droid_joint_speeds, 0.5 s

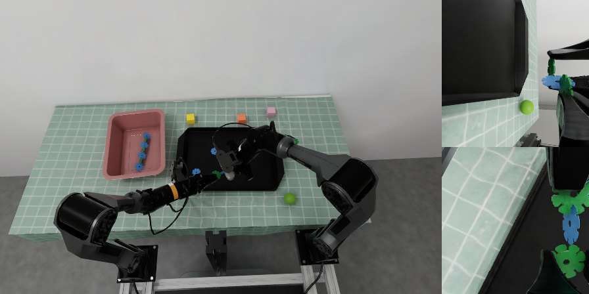R joints 35 99 -65 21 50 -90, 256 -35 128, 3 35 -94, 91 37 16, 32. L joints -28 90 -17 42 -55 -95, 221 33 139, 39 -87 -30, -1 -33 94, 1. Camera -111 20 932, 49 -3 -87, -8 -100 -1

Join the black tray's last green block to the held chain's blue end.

[0.02, 0.02, -0.04, -0.01, 0.04, 0.04, 0.75, 0.00, 0.00, 0.00, 0.00, 0.00, 0.00, 1.00]
